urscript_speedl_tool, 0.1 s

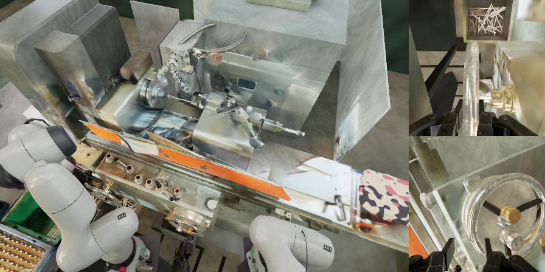R -100 1186 217, 15 29 94, -45 87 -19, 44. L -636 1188 479, 29 95 -8, 34 -3 94, 23. Camera 1169, -1 82 57, 100 2 0

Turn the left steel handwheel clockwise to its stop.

speedl(in_tool([0.000, 0.000, 0.000, 0.00, 0.00, 0.00]), a=5) # right
rq_move(127) # right
speedl(in_tool([-0.037, -0.001, 0.006, 0.04, 0.10, -0.03]), a=5) # left
rq_move(217) # left
